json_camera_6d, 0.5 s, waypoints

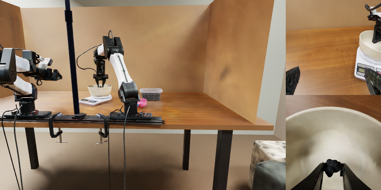R -306 -56 1234, -11 91 39, 96 -1 28, 20. L -547 -111 1054, 23 7 97, 97 5 -23, 95. Camera 290, 0 -98 -20
{"right": {"position": [-0.306, -0.056, 1.234], "rotation": [-0.261, -0.405, 0.876, 0.960, -0.009, 0.282], "gripper": 0.020}, "left": {"position": [-0.547, -0.111, 1.054], "rotation": [0.061, -0.996, 0.059, 0.972, 0.046, -0.230], "gripper": 0.095}}

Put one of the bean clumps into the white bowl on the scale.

{"right": {"position": [-0.303, -0.051, 1.246], "rotation": [-0.271, -0.414, 0.869, 0.958, -0.025, 0.286], "gripper": 0.019}, "left": {"position": [-0.547, -0.111, 1.054], "rotation": [0.062, -0.996, 0.059, 0.972, 0.046, -0.230], "gripper": 0.096}}
